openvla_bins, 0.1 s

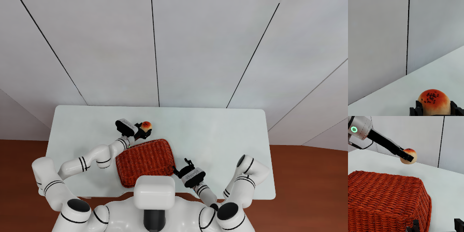R 32 236 1262, -44 -39 81, 84 -49 22, 62. L -146 60 1314, 42 -32 85, 82 54 -20, 49. Camera 1368, 2 -38 -92

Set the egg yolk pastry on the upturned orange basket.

128 128 128 128 128 128 254 127 136 120 128 133 137 194
